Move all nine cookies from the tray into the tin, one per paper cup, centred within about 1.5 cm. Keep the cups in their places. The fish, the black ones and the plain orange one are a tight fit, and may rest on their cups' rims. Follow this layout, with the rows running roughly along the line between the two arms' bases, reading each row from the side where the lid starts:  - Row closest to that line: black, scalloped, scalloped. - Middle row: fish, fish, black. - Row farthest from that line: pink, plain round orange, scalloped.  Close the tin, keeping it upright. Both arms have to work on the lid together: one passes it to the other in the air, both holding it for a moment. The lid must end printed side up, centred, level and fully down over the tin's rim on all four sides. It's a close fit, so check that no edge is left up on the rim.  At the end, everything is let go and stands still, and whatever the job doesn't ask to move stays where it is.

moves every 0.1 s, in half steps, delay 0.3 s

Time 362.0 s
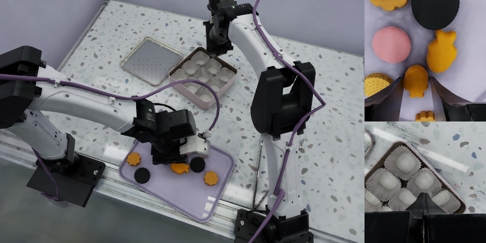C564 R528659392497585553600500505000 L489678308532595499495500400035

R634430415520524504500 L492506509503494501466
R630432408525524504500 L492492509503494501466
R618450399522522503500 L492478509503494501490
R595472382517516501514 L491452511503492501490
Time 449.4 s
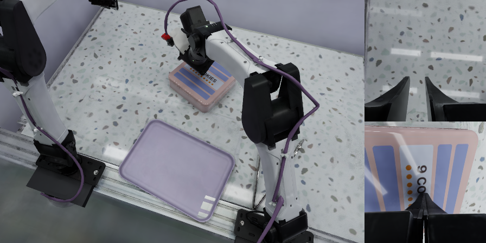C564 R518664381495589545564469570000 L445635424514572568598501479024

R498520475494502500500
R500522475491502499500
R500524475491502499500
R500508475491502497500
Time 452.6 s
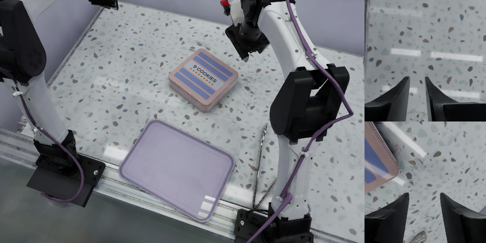C564 R555646381513590542587470538045 L445635424514572568598501479024

R498506501
R498506501
R500506500
R500506500
R500506500
R500506500
R500506500
R500506500
R497506499
R498506501
R500506500
R500506500
R500506500
R500506500
R500506500
R500506500
R498504501
hold
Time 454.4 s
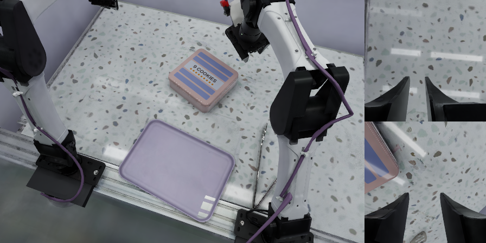C564 R555647381513590542587470538045 L445635424514572568598501479024

done
